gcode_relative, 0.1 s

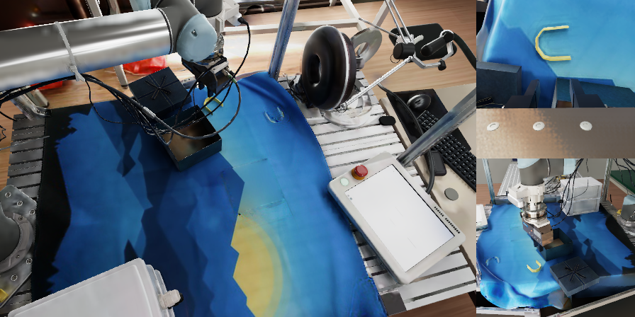R 575 308 107, -2 -1 -100, 47 -88 0, 33. Camera 478 -272 815, 17 43 -89, 97 -24 7

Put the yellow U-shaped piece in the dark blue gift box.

G91 G1 X2.2 Y7.0 Z-8.3 A0.1 B0.0 C0.2 S31.9
